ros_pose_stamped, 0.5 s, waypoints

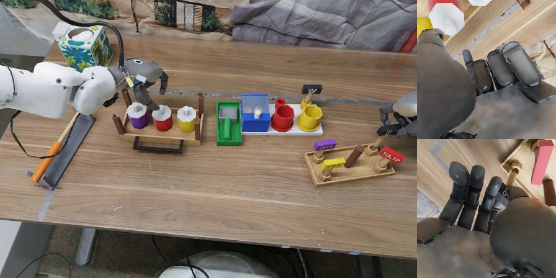R 610 -363 118, -11 39 -91, 96 27 0, 11, tips -75 152 230, -75 174 228, -92 134 186, -105 129 162, -108 128 139. L 633 254 123, 8 5 -100, 100 -4 8, 38, tips -74 137 220, -73 188 220, -36 153 135, -15 153 131, 1 157 123. Camera 98 48 786, 54 7 -84, 12 -99 0
right_pose: {position: {x: 0.6104, y: -0.3634, z: 0.1179}, orientation: {x: -0.592, y: -0.779, z: -0.124, w: 0.165}}
right_gripper: {position: 0.0110}
right_thumb: {thumb_x: -0.0753, thumb_y: 0.1524, thumb_z: 0.2301}
right_index: {index_x: -0.0751, index_y: 0.1740, index_z: 0.2279}
right_middle: {middle_x: -0.0917, middle_y: 0.1339, middle_z: 0.1858}
right_ring: {ring_x: -0.1050, ring_y: 0.1292, ring_z: 0.1621}
right_little: {little_x: -0.1076, little_y: 0.1276, little_z: 0.1393}
left_pose: {position: {x: 0.6329, y: 0.2540, z: 0.1235}, orientation: {x: 0.721, y: 0.691, z: 0.047, w: 0.010}}
left_gripper: {position: 0.0382}
left_thumb: {thumb_x: -0.0736, thumb_y: 0.1369, thumb_z: 0.2196}
left_index: {index_x: -0.0731, index_y: 0.1884, index_z: 0.2205}
left_middle: {middle_x: -0.0356, middle_y: 0.1531, middle_z: 0.1349}
left_ring: {ring_x: -0.0150, ring_y: 0.1531, ring_z: 0.1305}
left_little: {little_x: 0.0014, little_y: 0.1572, little_z: 0.1230}

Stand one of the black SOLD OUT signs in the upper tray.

right_pose: {position: {x: 0.6096, y: -0.3632, z: 0.1123}, orientation: {x: -0.597, y: -0.775, z: -0.125, w: 0.168}}
right_gripper: {position: 0.0000}
right_little: {little_x: -0.1075, little_y: 0.1276, little_z: 0.1391}
left_pose: {position: {x: 0.6330, y: 0.2541, z: 0.1235}, orientation: {x: 0.721, y: 0.691, z: 0.047, w: 0.010}}
left_gripper: {position: 0.0373}
left_thumb: {thumb_x: -0.0737, thumb_y: 0.1368, thumb_z: 0.2196}
left_index: {index_x: -0.0729, index_y: 0.1879, index_z: 0.2204}
